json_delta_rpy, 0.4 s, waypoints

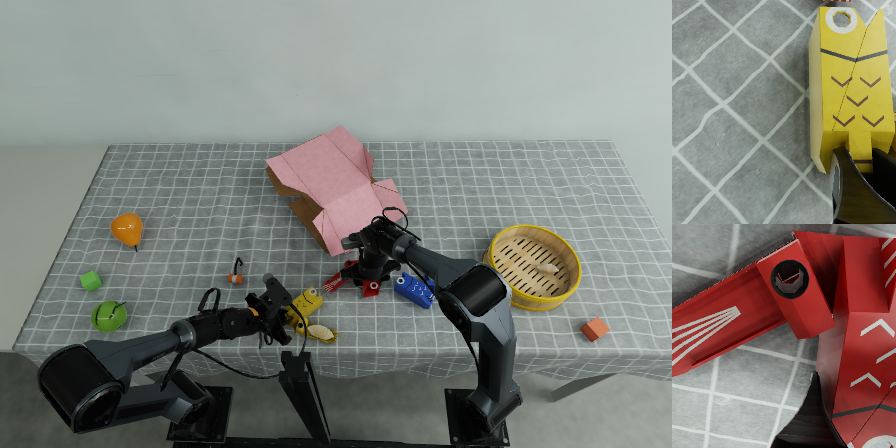R 292 -73 26, -2 -1 -100, 21 -98 1, 39. L 194 129 43, 36 -41 -84, -73 -68 1, 12. Camera -154 -21 939, 57 3 -82, 2 -100 -2

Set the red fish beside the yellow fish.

{"right": {"position": {"x": 1.1, "y": -0.9, "z": 0.0}, "rotation": {"roll": 0.0, "pitch": 0.0, "yaw": -0.1}, "grip": 0.54}, "left": {"position": {"x": -2.1, "y": 3.0, "z": 2.0}, "rotation": {"roll": -0.3, "pitch": -0.4, "yaw": 0.3}, "grip": 0.00}}
